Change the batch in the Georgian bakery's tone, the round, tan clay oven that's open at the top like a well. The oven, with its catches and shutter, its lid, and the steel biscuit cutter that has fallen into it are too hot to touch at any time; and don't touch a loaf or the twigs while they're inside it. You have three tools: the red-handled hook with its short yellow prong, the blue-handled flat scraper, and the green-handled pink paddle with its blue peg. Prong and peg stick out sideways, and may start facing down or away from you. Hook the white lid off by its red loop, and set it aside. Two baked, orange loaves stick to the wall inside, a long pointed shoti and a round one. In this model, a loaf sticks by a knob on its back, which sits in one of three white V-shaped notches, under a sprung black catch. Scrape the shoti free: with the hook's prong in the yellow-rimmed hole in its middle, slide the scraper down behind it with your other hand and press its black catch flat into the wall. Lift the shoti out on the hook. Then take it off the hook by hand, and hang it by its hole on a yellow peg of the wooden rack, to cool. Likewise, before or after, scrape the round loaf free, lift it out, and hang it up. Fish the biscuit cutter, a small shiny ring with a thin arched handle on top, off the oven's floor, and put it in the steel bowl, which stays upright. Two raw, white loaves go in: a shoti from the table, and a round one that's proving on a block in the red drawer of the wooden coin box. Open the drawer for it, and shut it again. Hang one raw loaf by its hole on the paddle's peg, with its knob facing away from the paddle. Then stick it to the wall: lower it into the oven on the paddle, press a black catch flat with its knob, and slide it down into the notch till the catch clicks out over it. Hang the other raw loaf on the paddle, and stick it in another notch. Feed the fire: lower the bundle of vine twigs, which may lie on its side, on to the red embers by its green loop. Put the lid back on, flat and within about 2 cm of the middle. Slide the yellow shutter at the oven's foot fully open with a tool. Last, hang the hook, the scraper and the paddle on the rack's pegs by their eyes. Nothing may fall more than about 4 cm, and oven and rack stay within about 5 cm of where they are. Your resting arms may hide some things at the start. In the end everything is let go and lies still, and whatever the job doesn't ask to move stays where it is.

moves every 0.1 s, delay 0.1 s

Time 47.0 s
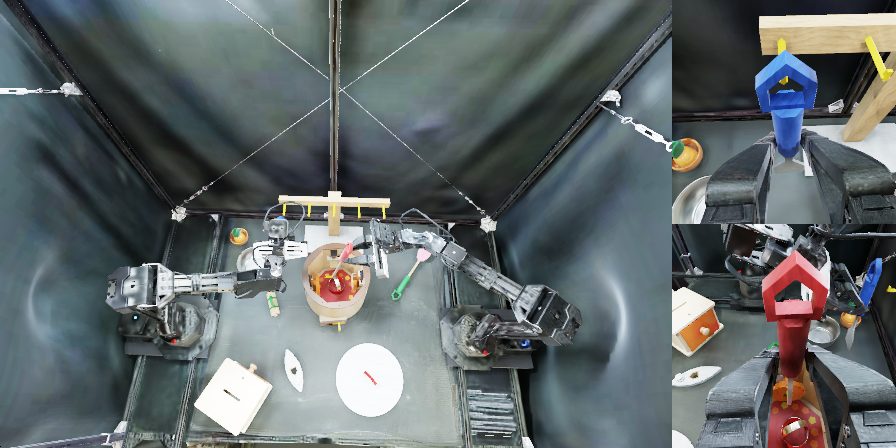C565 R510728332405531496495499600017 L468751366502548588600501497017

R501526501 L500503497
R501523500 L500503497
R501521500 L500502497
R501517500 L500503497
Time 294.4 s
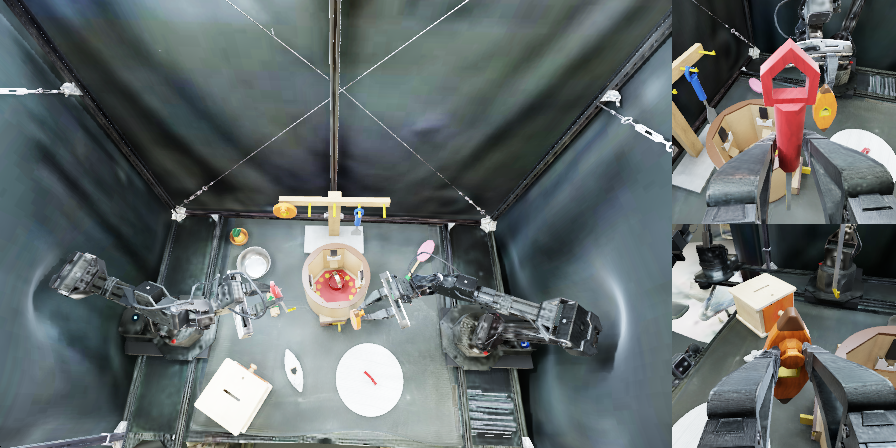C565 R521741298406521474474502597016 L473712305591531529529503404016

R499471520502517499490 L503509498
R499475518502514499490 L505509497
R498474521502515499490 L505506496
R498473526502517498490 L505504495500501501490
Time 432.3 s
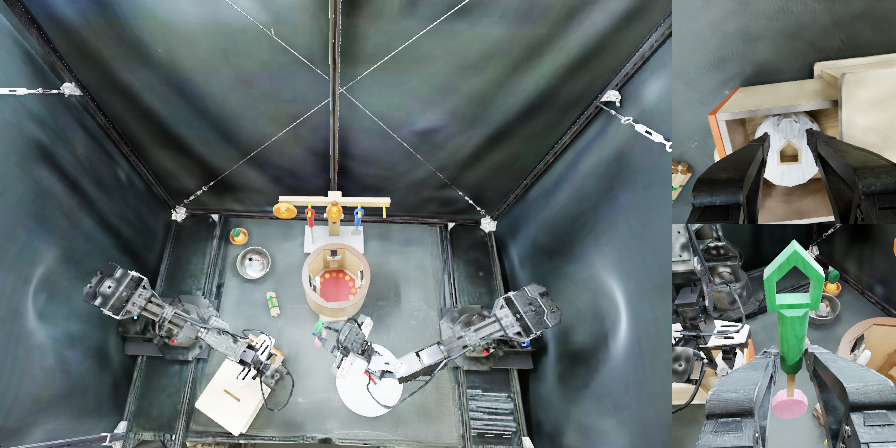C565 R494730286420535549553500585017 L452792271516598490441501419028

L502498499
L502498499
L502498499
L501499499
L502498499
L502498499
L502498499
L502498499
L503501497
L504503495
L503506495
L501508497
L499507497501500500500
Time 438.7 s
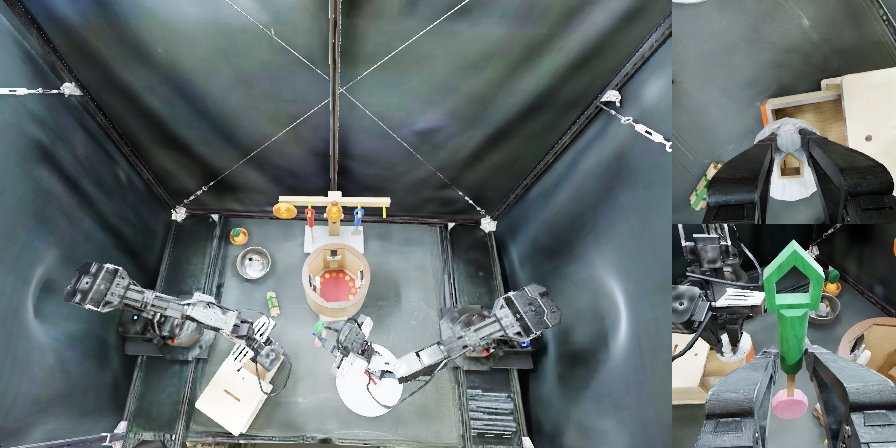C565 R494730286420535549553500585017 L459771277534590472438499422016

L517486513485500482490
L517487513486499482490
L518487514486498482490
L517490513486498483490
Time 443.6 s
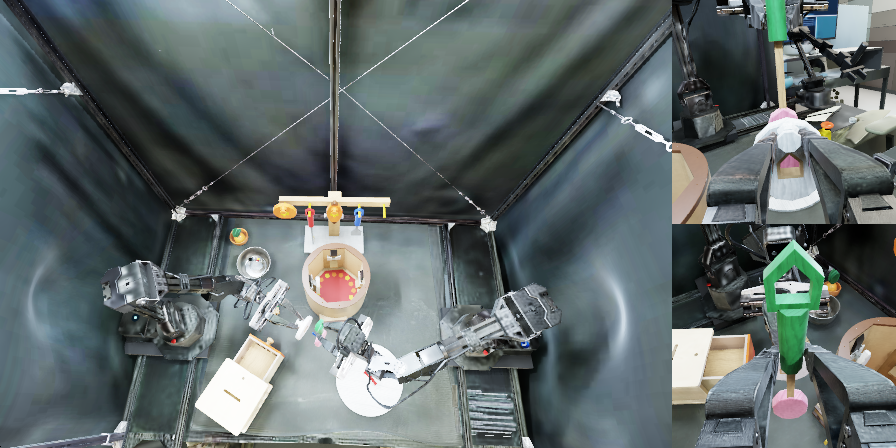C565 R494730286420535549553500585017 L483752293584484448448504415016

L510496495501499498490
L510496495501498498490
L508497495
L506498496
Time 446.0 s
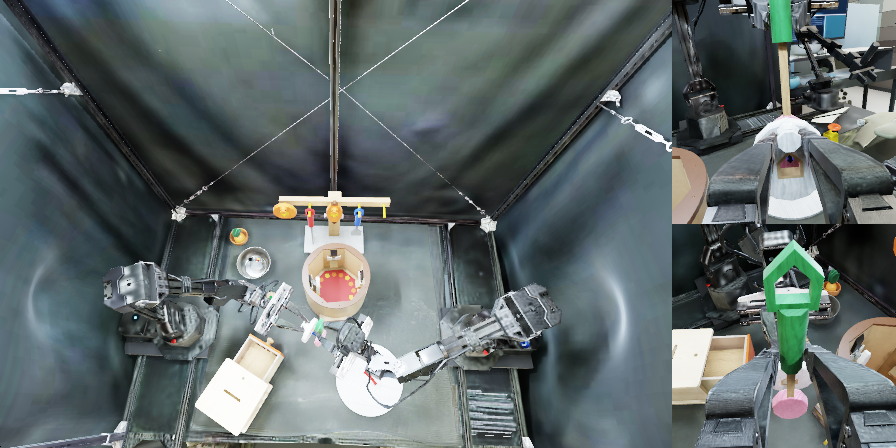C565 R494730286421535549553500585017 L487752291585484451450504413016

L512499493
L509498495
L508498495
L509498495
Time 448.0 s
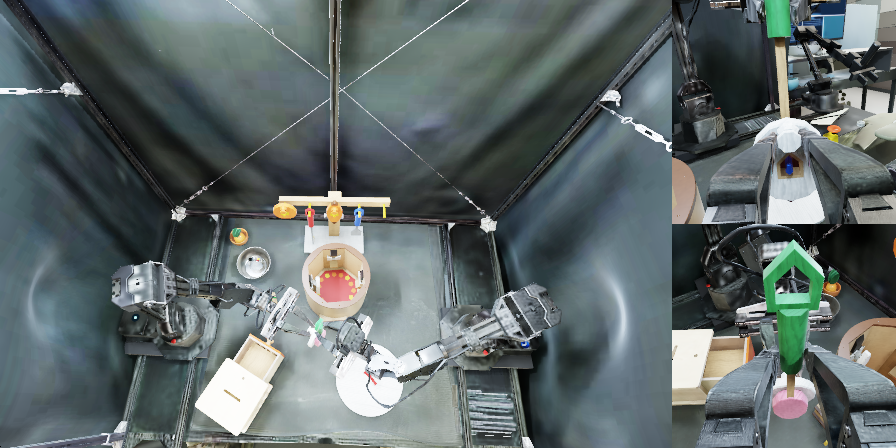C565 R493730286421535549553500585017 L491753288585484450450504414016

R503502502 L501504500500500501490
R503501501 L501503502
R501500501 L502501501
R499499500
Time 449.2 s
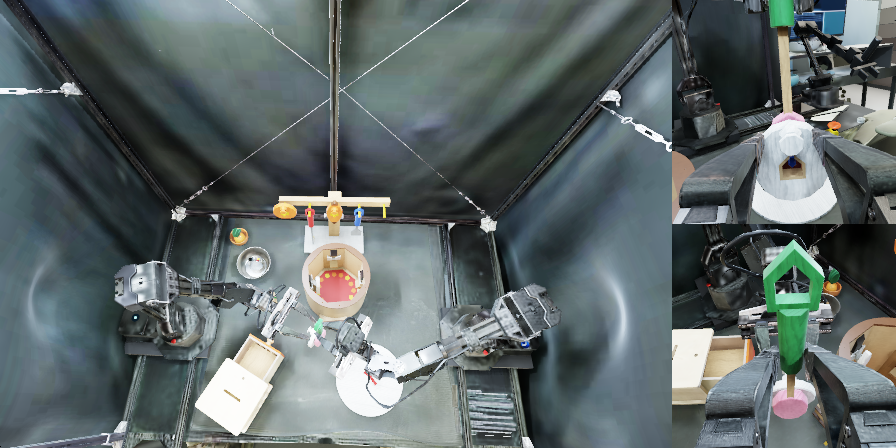C565 R493730286421536549553500585017 L491754289585485450450505414037

hold
L490500504
L480500508501500499500
L471502513
L468506515501501500500
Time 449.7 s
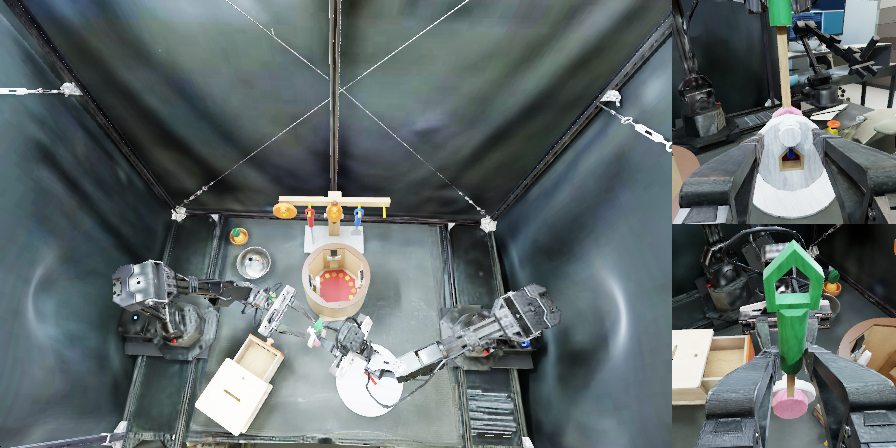C565 R493730286421535549553500585017 L486755291585484449450505414037

L477506511505503501500
L487505506508506502500
L491508498512510504500
L493510496516512504500
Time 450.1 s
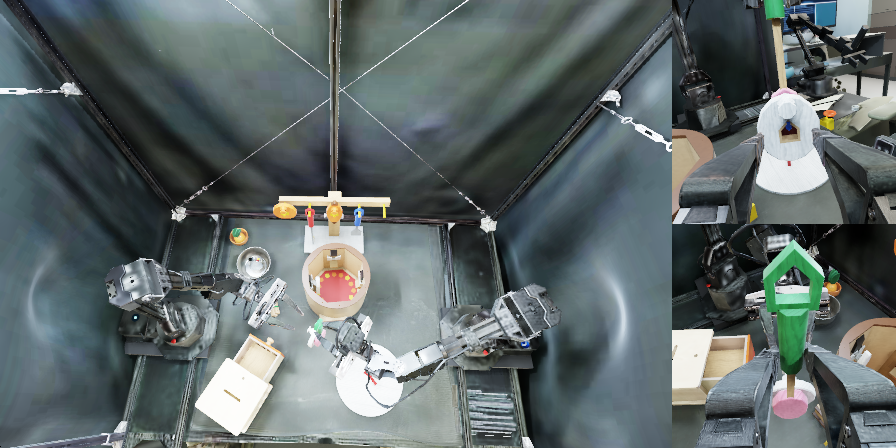C565 R493730286421535549553500585017 L480757294582491443444511418037

L494511497518513504500
L494511497518514505500
R502493507499504500490 L493510497518514505500
R502487513499507499490 L493509497518514504500
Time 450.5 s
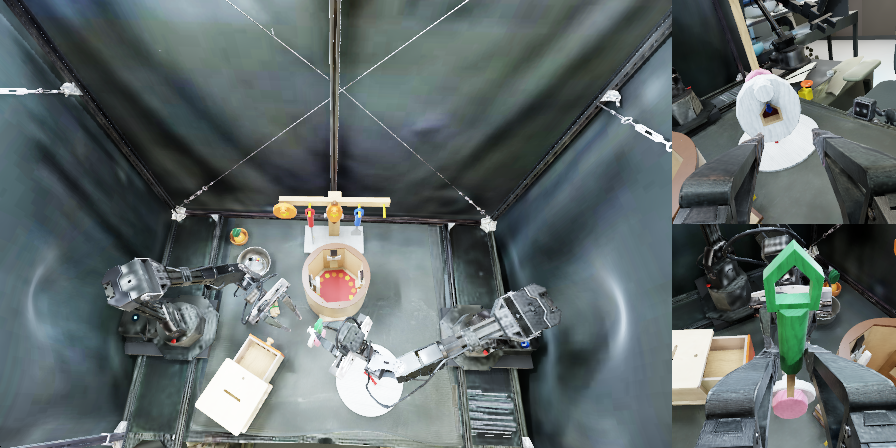C565 R493729287421535550553500585017 L478762293571508430430524432037

R503479522499511499490 L493507496517513503500
R504475528499514499490 L494506496515512502500
R504476527499514500490 L495505496512511502500
R505478530499516500490 L495507497513511503500
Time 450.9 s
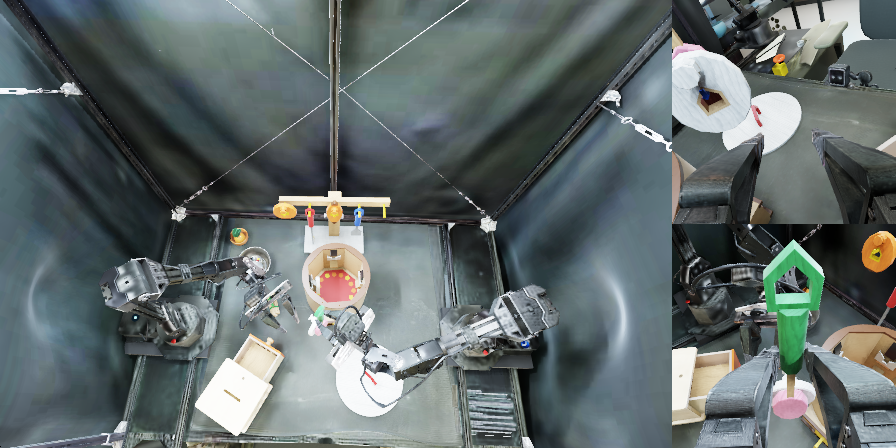C565 R495720295429536561565500576017 L475765292559524423421532449037

R505481532499518499490 L494508497515512504500
R504487524500514499490 L496505497512509502500
R505490526500515500490 L495506497512510503500
R505493530500518500490 L494509498515512504500
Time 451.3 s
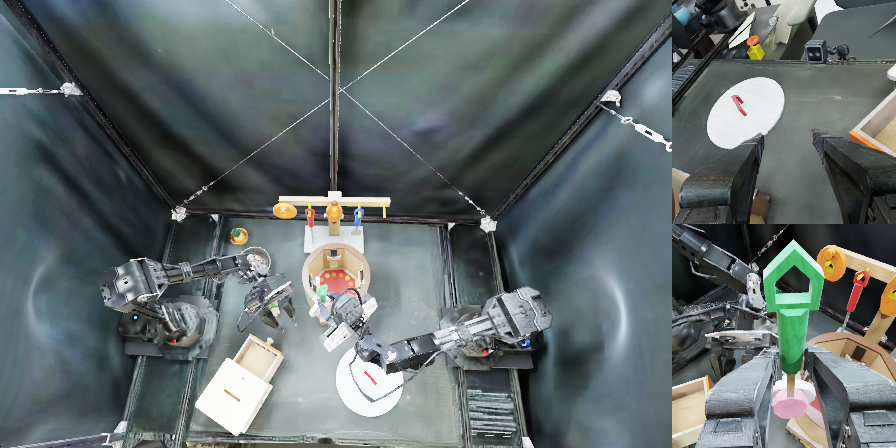C565 R496715304442536573578500562017 L473768292549537421414535464037

R506495538500522501490 L493510498517514504500
R507497543500523501490 L493509498518515504500
R508499544500523501490 L493509499518515504505
R508498544500523501490 L493509499518515504505
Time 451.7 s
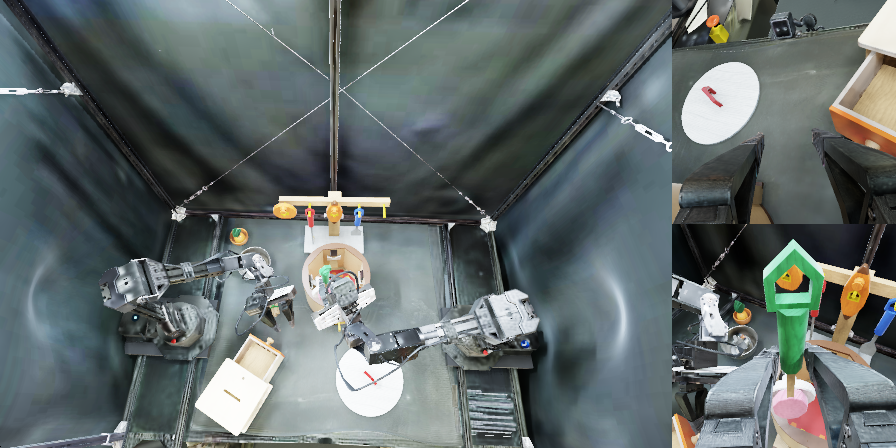C565 R499714319463536586592500539017 L469772292533556424407536487039

R510498542500522501490 L493508500518514504500
R513498542500521501490 L494507500517513503500
R510498530500515501490 L497504499512510502500
R509498525500512501490 L497506500512510503500
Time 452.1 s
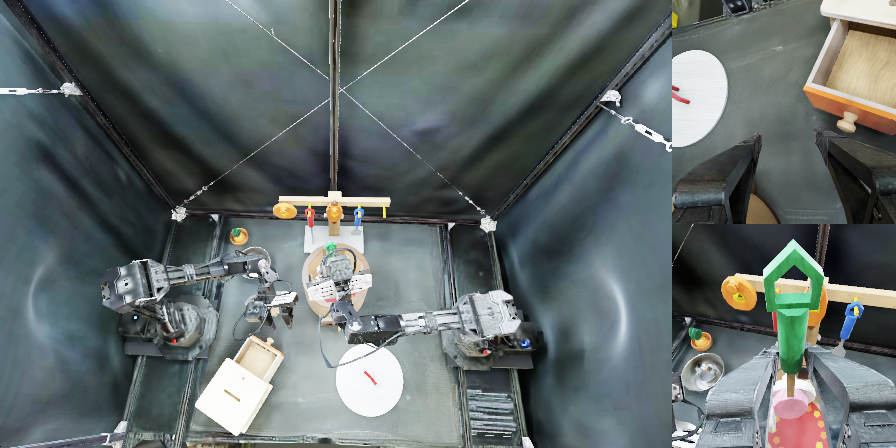C565 R503713333485536592599500516017 L466776293518571432405532508041

R508499523500512501490 L495510500514512504500
R510506518500509500490 L493514499517514505500
R510514511501505500490 L493514498517515505500
R507528504 L492515497517515504500
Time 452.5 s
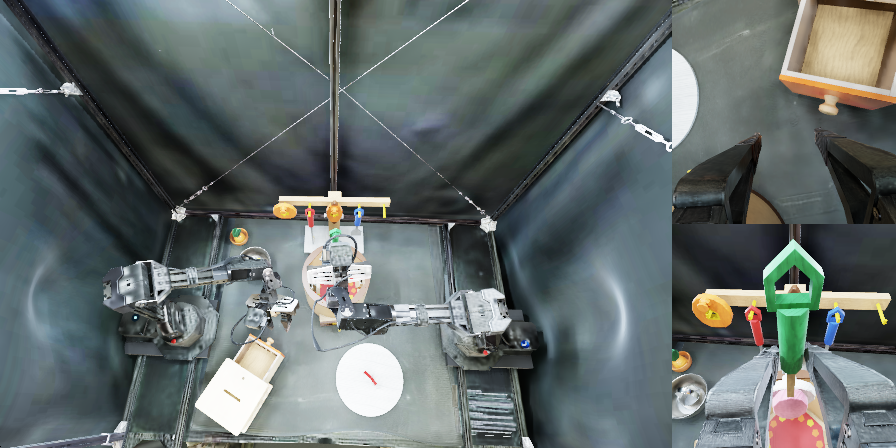C565 R505716339495536593600501505017 L463780294504583444406523527041

R505534500 L492516496516514504500
R504526500 L495512496512510502500
R503526499500499499490 L494512496510509503500
R502531499 L491515496509509503500
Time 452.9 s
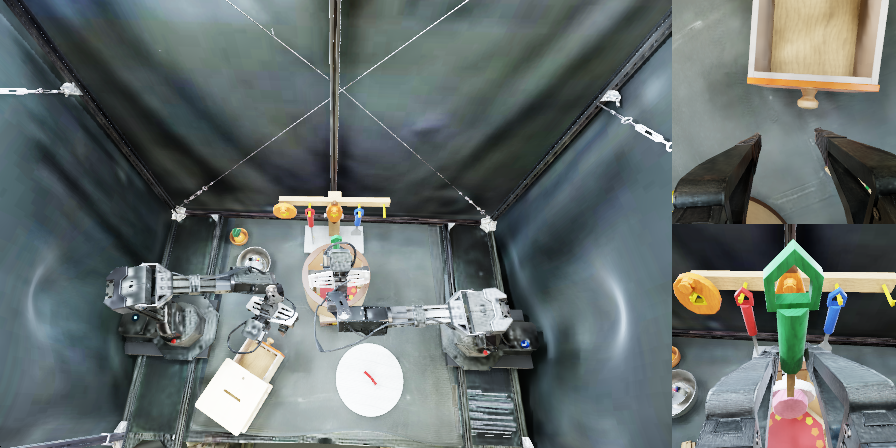C565 R505727339496536593600500505017 L460785293493591458410513542041

R501536499500500498490 L488517495509509504500
R502535499 L489515495508508504500
R501534499 L491513496507506503500
R502528499 L494509496505505502500
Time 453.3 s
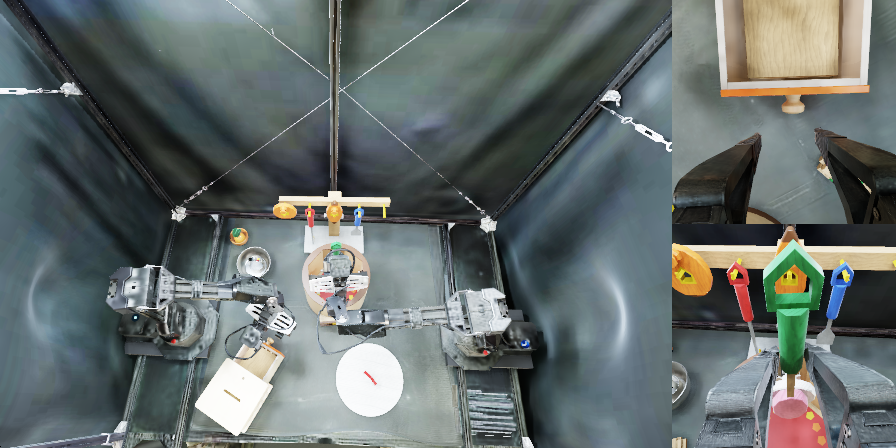C565 R506738339496537593600499504017 L457790292486594468414505551041

R502523499 L496506497503503501500
R502519499 L498503497
R502516499 L499502497
R502514499 L500501497
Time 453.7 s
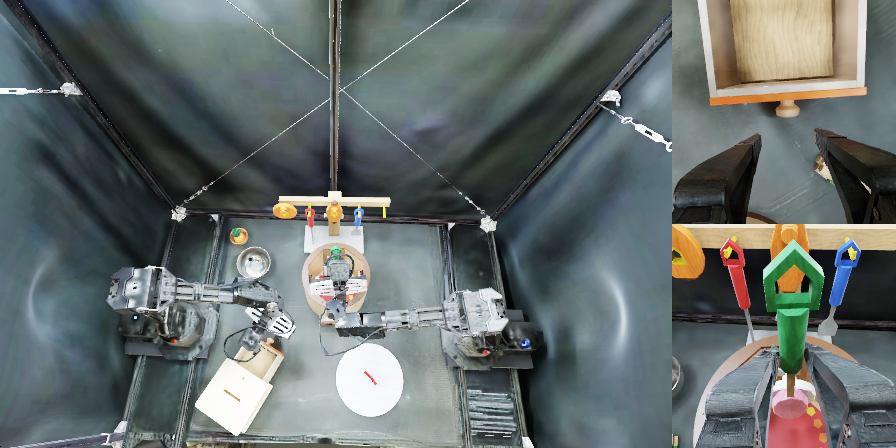C565 R506745339496537593600499504017 L456791292485594471415503553041

R501512499 L499501498
R501511499 L500500498500500499500
R502510499 L500500499
R502508499
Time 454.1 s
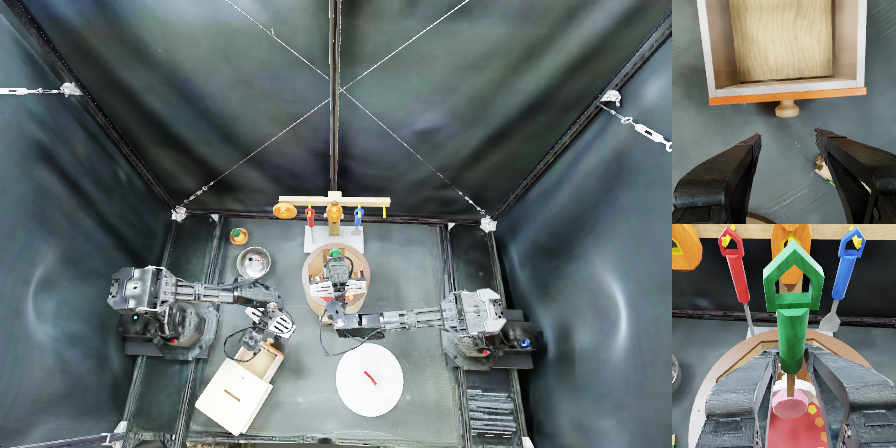C565 R505748339496537593600499505017 L456791292485594471415503553041

R502505499
R501501499500499500490
R500498499500499501490
R501497499
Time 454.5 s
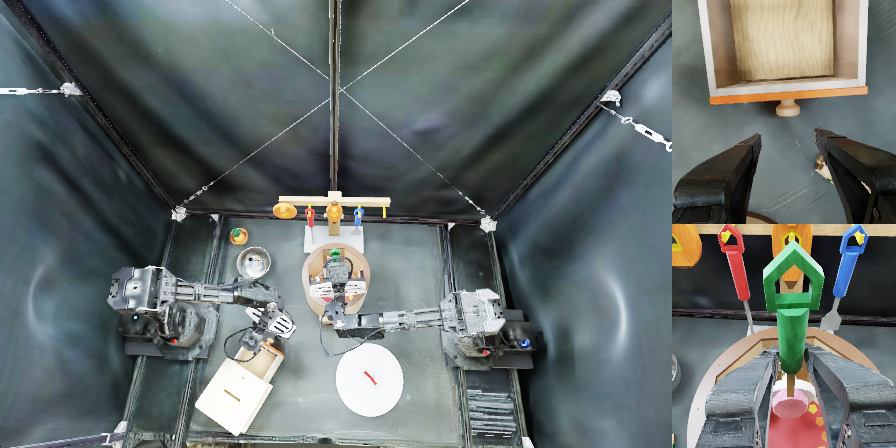C565 R505748339495537593600499505017 L457791292485595471415503553041

R502497499
R502497499
R502497499
R502497499
R502498499
R502498499
R501498499
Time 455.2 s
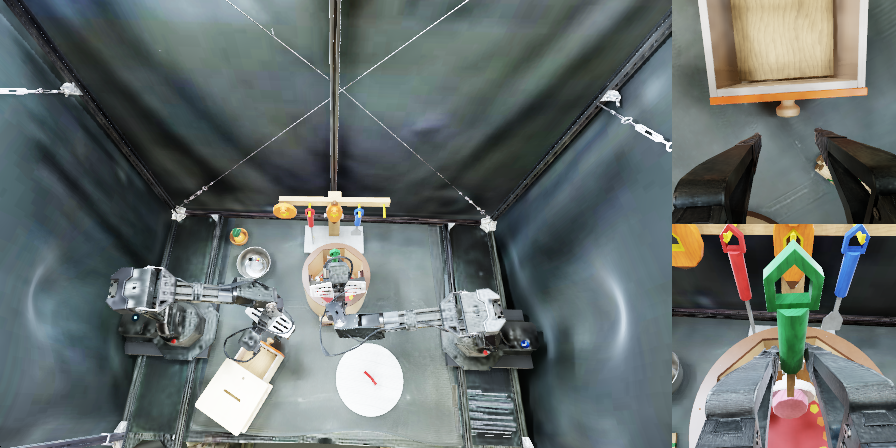C565 R505748339495537593600500505017 L456791292486595471415503553041

hold
hold
hold
hold
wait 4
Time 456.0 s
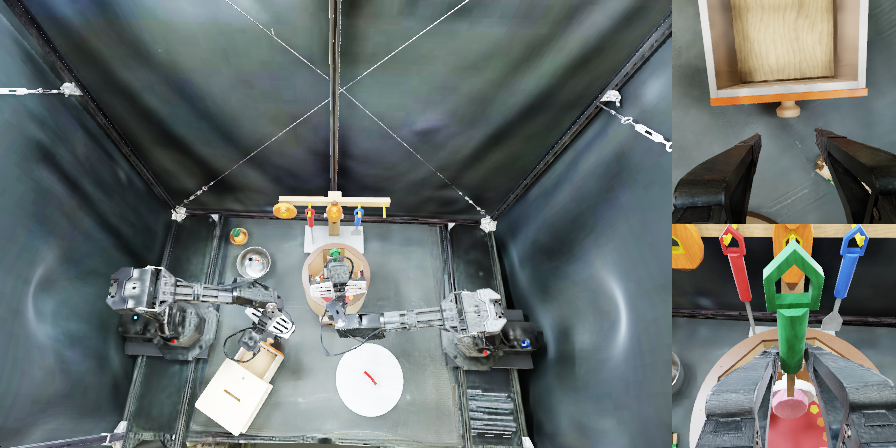C565 R505747339495537593600500505017 L456791292486595471415503553041

hold
R501502503
R502505505501500499490
R501506507
R501505506502500499490
R501504506
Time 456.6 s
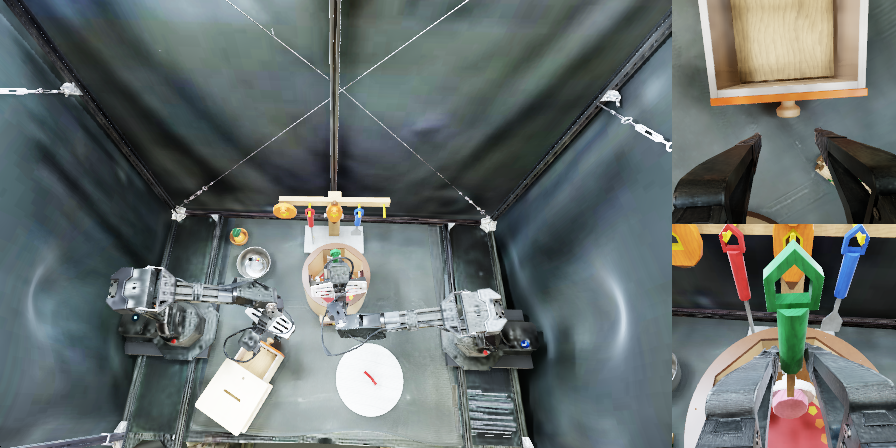C565 R505749340495535593600499506017 L456791292486595471415503553041

R500503504
R499501503500501501490
R497498502
R498498502
R498498503
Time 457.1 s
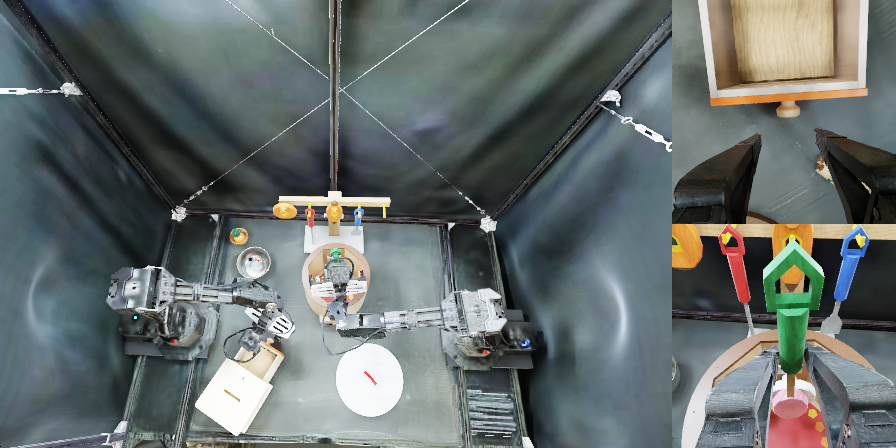C565 R505748340494535594600499506017 L456791292486595471415503553041

R498499502
R498499502
R498499502
R498499503
R499501502
R499501501
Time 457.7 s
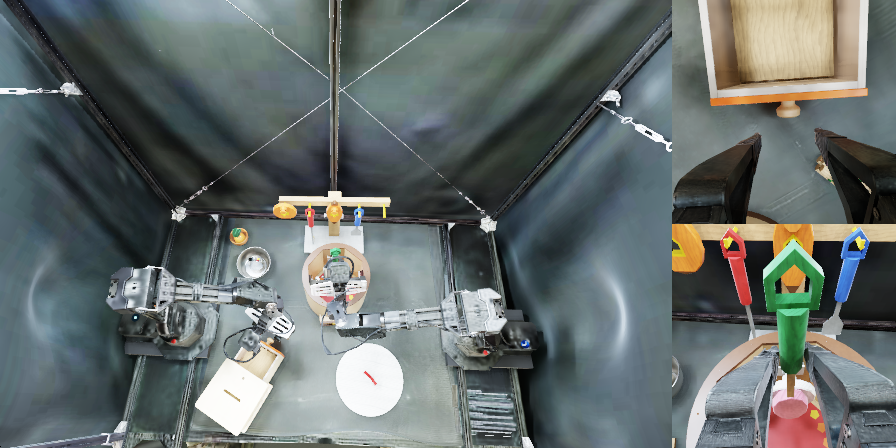C565 R505747340494535594600500506017 L456791292486595471415503553041

R499502501
R499503501
R500503501
R500503501
R499503500
R500503501
R500505505 L497507499501500501500
R499507509499500498490 L494515497501499503500
R499507512 L492520496501500504500
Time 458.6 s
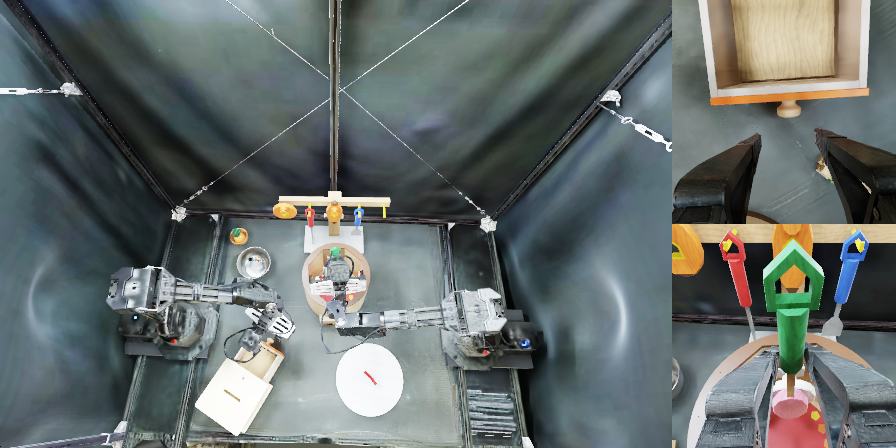C565 R505747342495535594600500506017 L456793292486595471415503552041

R500507512 L492522496501500504500
R498504511 L493520495
R496502511500500500490 L493519494500500502500
R498506509 L493517494
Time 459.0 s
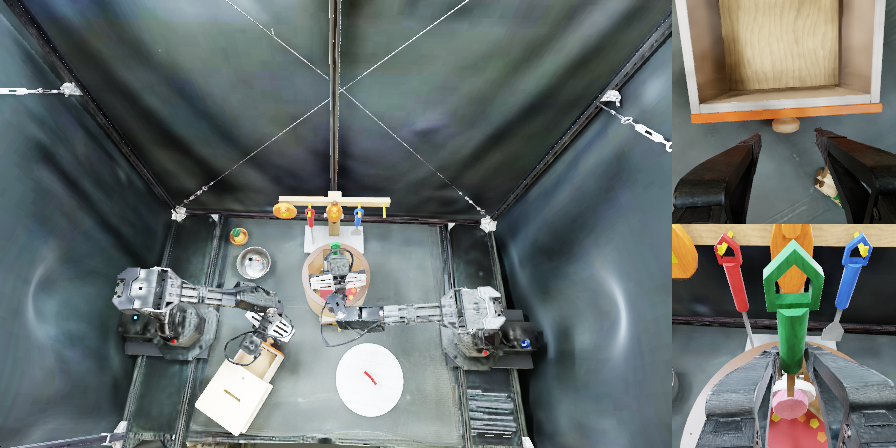C565 R505748345495536593600500505017 L455799291484595472415501552041

R501512507501500499490 L494516495
R501515505 L495511496
R501517503 L496507498
R501516503 L498502500500501500500
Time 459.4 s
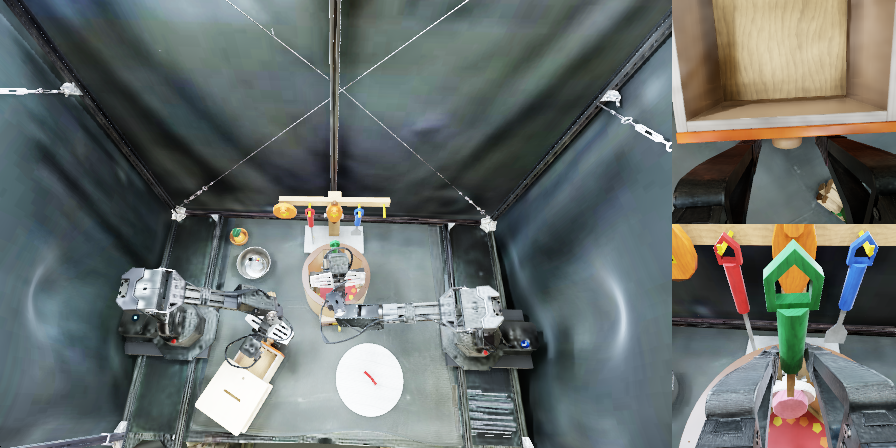C565 R505750346495535594600500506017 L454802290484595472414501552041

R502516503 L500500502
R502516502
R502519502
R502519502
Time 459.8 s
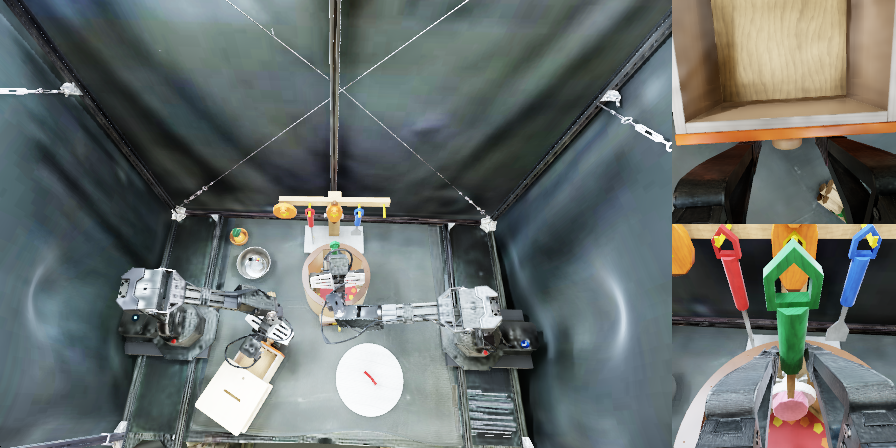C565 R505753347495535594600500506017 L454802290484595472415501552041

R502517502
R502516502
R502516502
R501516499
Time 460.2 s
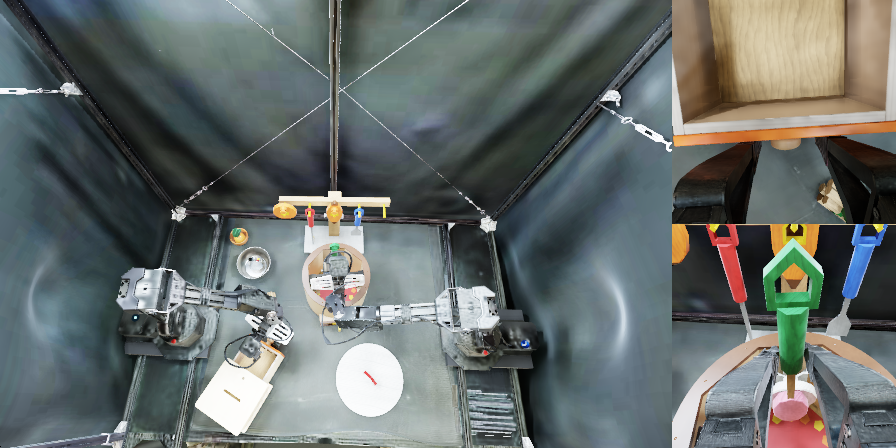C565 R505756347495535594600500506017 L454802290483595472415501553041

R500515497500499499490
R500514496
R500514497
R500515497
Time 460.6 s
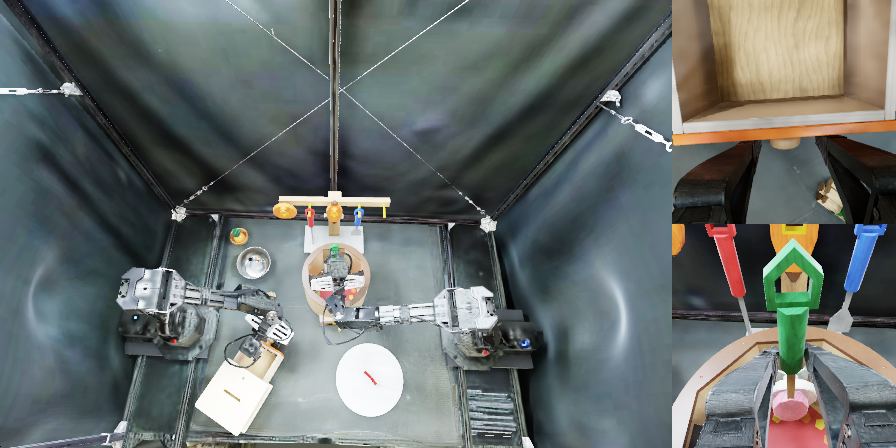C565 R505758347495535594600501505017 L454802290483595472415501553041

R500513497
R501510497
R501508497
R500507498
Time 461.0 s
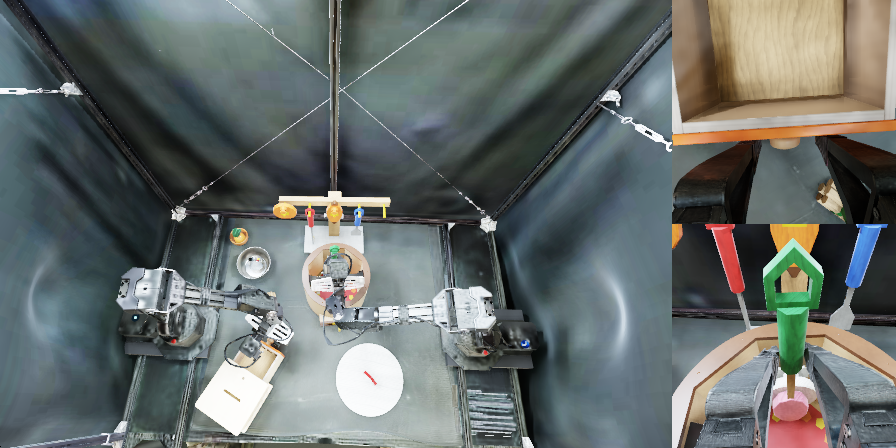C565 R505759347494535594600501506017 L454802290483595472415501553041

R499504499499500500490
R500505499
R499505499
R499505499
R499505499
R500504499
R500504499
R500503499
R500504499
R500504499
R499504499
R500503499
R500503499
R500503499
R500503499
R503499497 L502499499500500499500
R506494495500500500490 L502498498500500498500
R506496492 L502498498
R506497489499501501490 L501498498
R504497487 L499499499
R503496486 L499500500499500500500
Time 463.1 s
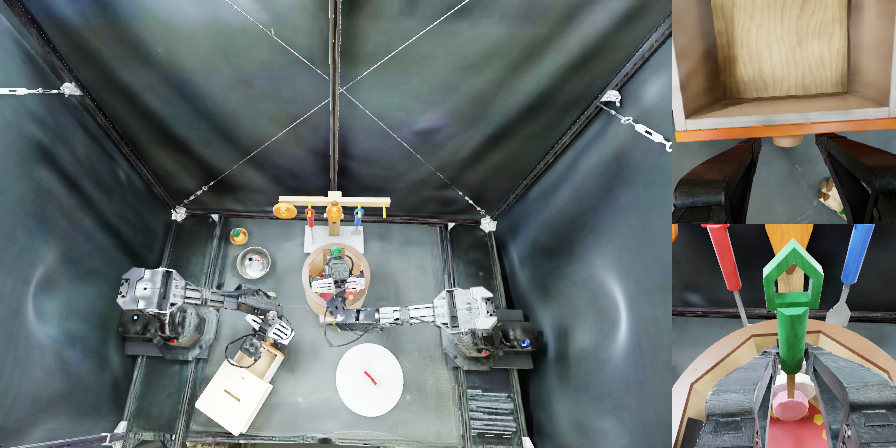C565 R506759345496535593600501504017 L455802290484595472415501552041

R503496486 L498500499499500501460
R502497486 L499500499500500500460
R502497486 L493500491500500500472
R503496487 L488500483500500501478
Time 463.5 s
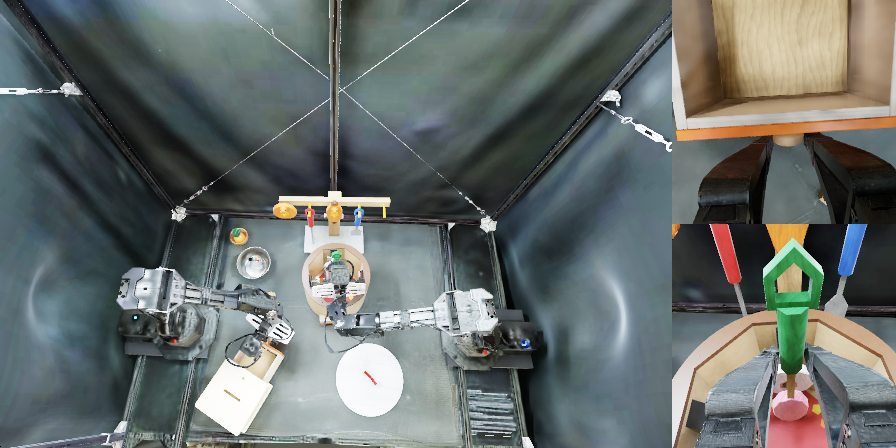C565 R506760341496536593600501504017 L454802290485595472415502552023

R502496491 L483500474500500501478
R502496496 L481500470499500501478
R501496499502499500490 L480500468
R499496501 L480500469
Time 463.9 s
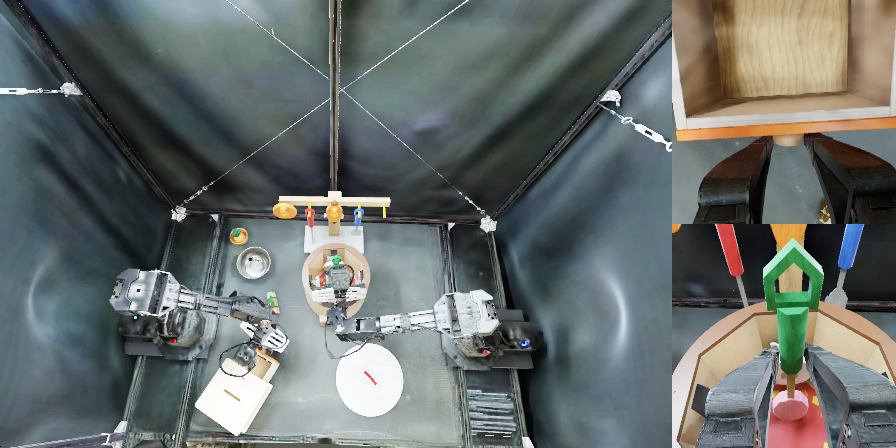C565 R506760339495536593600502504017 L450802282485595472415502552023

R500496501 L481500471
R500497501 L482500475
R500497500 L485501479
R500497500 L487501482
